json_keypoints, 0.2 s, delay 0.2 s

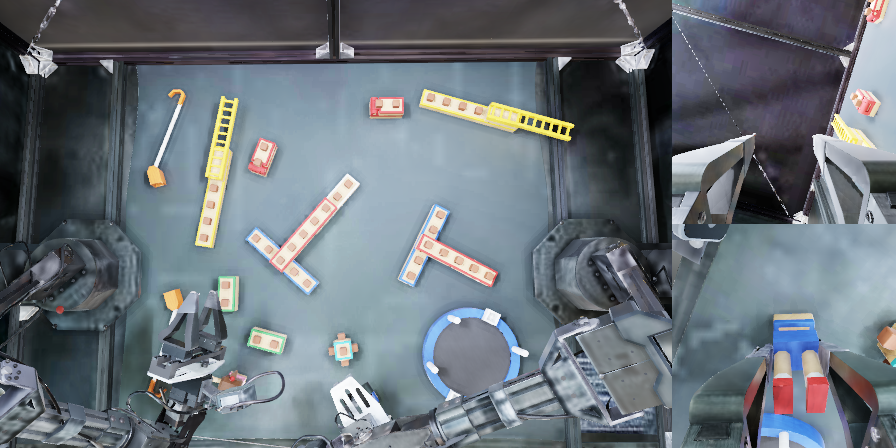R -226 -54 39, 0 -1 -100, 84 54 0, 30. L -37 199 174, 96 -26 9, 2 -26 -97, 43. Camera 0 -7 853, 11 1 -99, 0 -100 -1
{"right": {"points": [-226.7, -52.4, 158.7, -247.4, -67.2, 38.8, -205.5, -40.2, 38.6]}, "left": {"points": [-152.7, 229.7, 163.8, -36.6, 190.7, 143.8, -37.9, 206.9, 204.8]}}

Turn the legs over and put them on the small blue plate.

{"right": {"points": [-219.4, -46.3, 157.6, -225.2, -51.2, 37.4, -208.3, -40.4, 37.8]}, "left": {"points": [-153.0, 229.5, 163.6, -36.9, 190.4, 143.0, -38.1, 206.8, 205.2]}}
